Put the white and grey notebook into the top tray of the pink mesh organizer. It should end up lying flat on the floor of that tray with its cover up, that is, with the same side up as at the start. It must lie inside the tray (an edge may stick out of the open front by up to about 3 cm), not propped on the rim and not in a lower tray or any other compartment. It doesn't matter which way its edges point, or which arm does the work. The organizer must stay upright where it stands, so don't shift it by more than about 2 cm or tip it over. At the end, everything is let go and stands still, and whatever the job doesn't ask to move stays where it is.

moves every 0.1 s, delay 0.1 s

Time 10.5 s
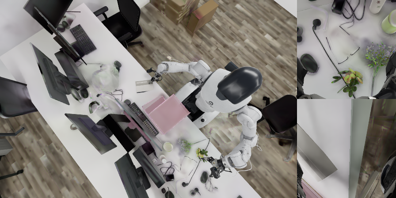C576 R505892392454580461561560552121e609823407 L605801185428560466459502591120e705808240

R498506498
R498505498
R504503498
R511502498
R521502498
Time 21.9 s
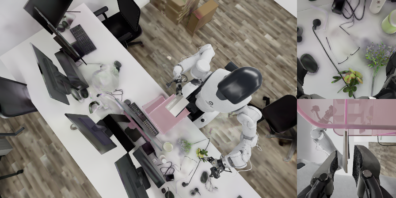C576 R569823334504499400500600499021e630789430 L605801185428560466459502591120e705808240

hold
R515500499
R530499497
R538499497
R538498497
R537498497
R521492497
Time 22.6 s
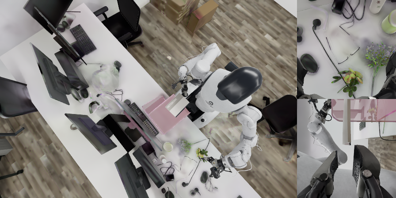C576 R584823333505499400499600499021e639782428 L605801185428560466459502591120e705808240

R506485498e513490492
R493489492e505507493
R485496486
R482499483
R485498484
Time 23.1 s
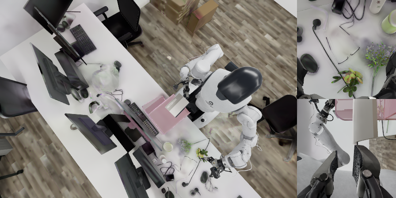C576 R584819329504500400501600500021e643782425 L605801185428560466459502591120e705808240

R488498487
R493499493
R494499494
R493500493
R493500493
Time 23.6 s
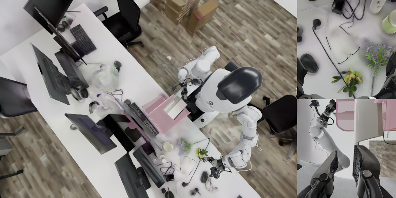C576 R580819324504499400501600499021e639789425 L605801185428560466459502591120e705808240

R495500495
R495500495
R495500495
R494500495
R496501497
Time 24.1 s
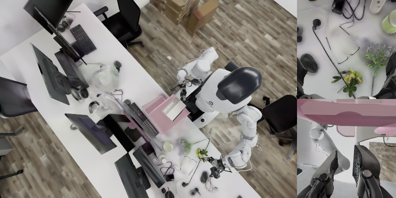C576 R577819321504499400500600499021e636792424 L605801185428560466459502591120e705808240

R498500498
hold
hold
hold
R501499515501500500523
R504498528501500500523
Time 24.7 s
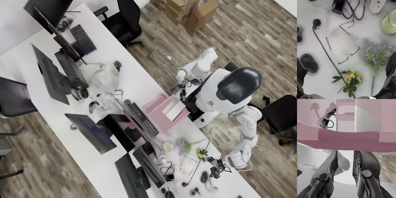C576 R577818322504499400500600499025e636793425 L605801185428560466459502591120e705808240

R504500528501500500515
R499501524501501500518
R496500521501501500516
R496500519501500499510
R497500515
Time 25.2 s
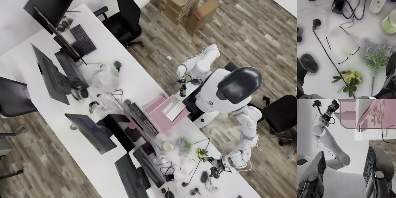C576 R577817333504499400500600499058e638785427 L605801185428560466459502591120e705808240

R497500512
R498500510
R498500509
R498501508
R499500508e496492506
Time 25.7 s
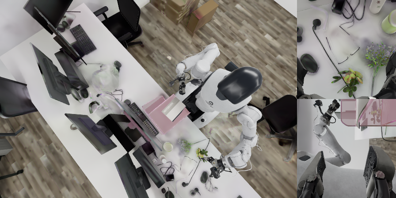C576 R575817338505499400500600499059e637783429 L605801185428560466459502591120e705808240

R499500508e496491506
R499501506
R499501504
hold
hold
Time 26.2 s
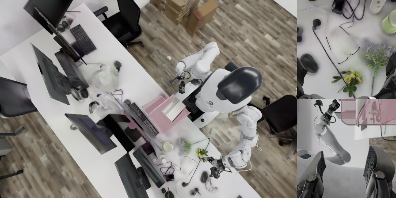C576 R575817340505499400500600499059e636781430 L605801185428560466459502591120e705808240

hold
hold
hold
hold
hold
